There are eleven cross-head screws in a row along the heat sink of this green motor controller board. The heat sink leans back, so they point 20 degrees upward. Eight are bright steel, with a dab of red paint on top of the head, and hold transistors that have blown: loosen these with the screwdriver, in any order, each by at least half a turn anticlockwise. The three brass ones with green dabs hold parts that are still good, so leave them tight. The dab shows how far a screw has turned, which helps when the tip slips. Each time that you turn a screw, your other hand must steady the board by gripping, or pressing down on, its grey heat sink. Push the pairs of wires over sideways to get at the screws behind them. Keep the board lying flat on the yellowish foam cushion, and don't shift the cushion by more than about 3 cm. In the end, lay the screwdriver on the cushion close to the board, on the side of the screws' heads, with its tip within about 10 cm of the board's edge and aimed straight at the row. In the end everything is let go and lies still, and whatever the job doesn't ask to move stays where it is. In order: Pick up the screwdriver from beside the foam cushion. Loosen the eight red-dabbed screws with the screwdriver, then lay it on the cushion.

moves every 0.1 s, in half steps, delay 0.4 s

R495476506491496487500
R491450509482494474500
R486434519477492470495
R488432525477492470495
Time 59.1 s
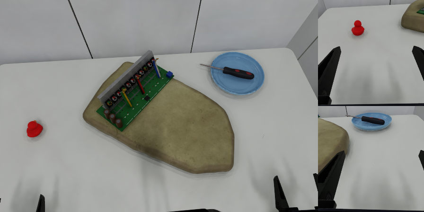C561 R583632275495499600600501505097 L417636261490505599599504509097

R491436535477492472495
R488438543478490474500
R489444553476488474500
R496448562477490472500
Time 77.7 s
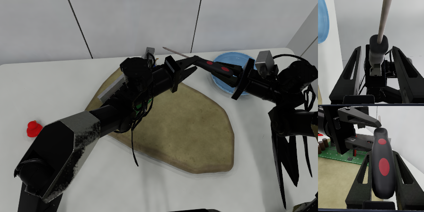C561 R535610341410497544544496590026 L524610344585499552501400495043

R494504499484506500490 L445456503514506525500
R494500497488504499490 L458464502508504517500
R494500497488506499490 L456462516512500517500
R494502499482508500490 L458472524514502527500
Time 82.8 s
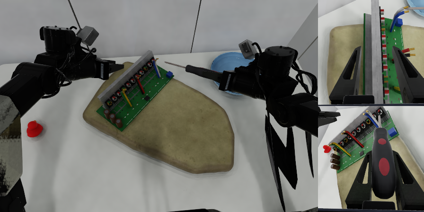C561 R531620344425535556563562546026 L469626354566553554574466443043

R485506513487506511490 L513524491
R488506503483508512490 L511512495
R489502493476510516490 L506502499
R491498491487506511490 L506500499
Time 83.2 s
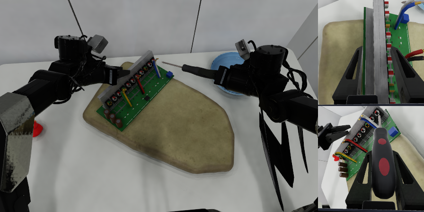C561 R529622347425536555559574533026 L472634355565553554575465443039

R496498496463518529490 L506500499500500500461
R498502498431532552490 L504500498500500500461
R500504500422536559490 L504500498500500498475
R500504500422536557490 L502502500500500500485
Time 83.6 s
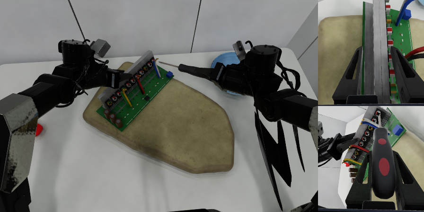C561 R526623347425536555553583519026 L473636354565554553575465443039

R500504500422536557490 L502502500498500500485
R502504500420536557490 L504500500498500500485
R500504500427534555490 L504508500
R500504500431532552490 L502514500
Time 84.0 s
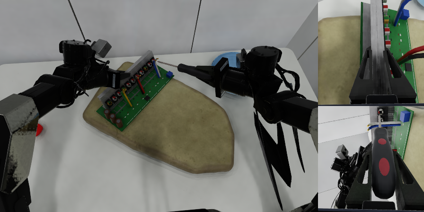C561 R526622347424534556518593467026 L474636354566553553574465443016

R502504500452522536490 L502516500
R498504502470514521490 L502514500
R496504504474512518490 L502514500
R494506503472512519490 L502514500
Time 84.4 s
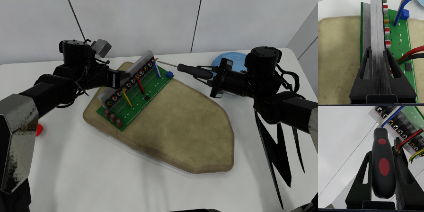C561 R526622347425534556470558424026 L474636354566553553574465443016

R493506505472512519490 L502514500
R495504506485506511490 L502514500
R498502504 L502514500
L500512500
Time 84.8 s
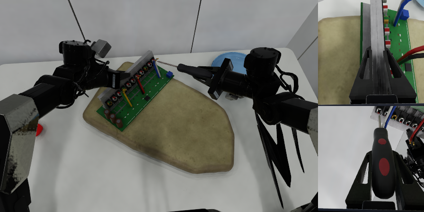C561 R525623347425534557452531418026 L474636354566553553574465443016

L500512500
L500512500
L500512500
L500512500
